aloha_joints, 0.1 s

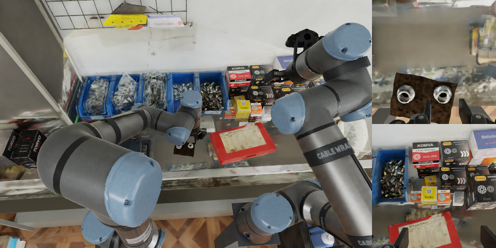R joints -73 -53 -113 -77 81 17, 371 -343 410, 47 -1 -88, -3 -100 0, 87. L joints -115 -99 -123 -48 90 -25, 357 -40 54, 0 -1 -100, 0 -100 1, 38. Camera -133 5 964, 54 -3 -84, -6 -100 -1
[-2.008, -1.730, -2.147, -0.842, 1.567, -0.438, 0.43, -1.269, -0.927, -1.965, -1.350, 1.417, 0.292, 1.00]

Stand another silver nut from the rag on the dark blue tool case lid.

[-2.006, -1.744, -2.158, -0.815, 1.566, -0.436, 0.44, -1.269, -0.927, -1.965, -1.350, 1.417, 0.292, 1.00]
